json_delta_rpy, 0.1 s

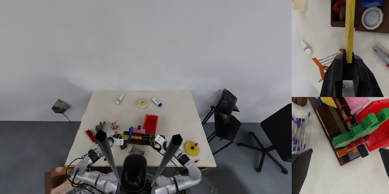R 296 -105 141, 43 65 -62, 87 -47 12, 82. L 335 195 123, 70 -20 -68, -69 8 -72, 11. Camera -49 -47 1061, 65 3 -76, 6 -100 1

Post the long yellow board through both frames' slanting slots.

{"right": {"grip": 1.00}, "left": {"position": {"x": 0.1, "y": -2.5, "z": -0.3}, "grip": 0.10}}
